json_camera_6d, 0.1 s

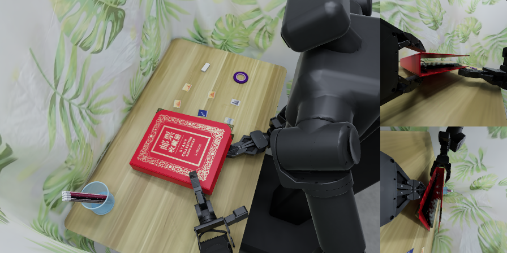R 137 98 1023, -93 33 -15, -36 -80 48, 0. L 16 179 945, -26 -73 63, 20 60 78, 75. Camera 982, 0 -51 -86
{"right": {"position": [0.137, 0.098, 1.023], "rotation": [-0.036, -0.501, -0.865, -0.359, -0.801, 0.479], "gripper": 0.000}, "left": {"position": [0.016, 0.179, 0.945], "rotation": [0.945, -0.326, 0.013, 0.197, 0.600, 0.775], "gripper": 0.075}}

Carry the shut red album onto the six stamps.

{"right": {"position": [0.137, 0.098, 1.023], "rotation": [-0.035, -0.501, -0.865, -0.360, -0.801, 0.478], "gripper": 0.000}, "left": {"position": [-0.007, 0.171, 0.952], "rotation": [0.947, -0.320, 0.015, 0.190, 0.599, 0.778], "gripper": 0.072}}
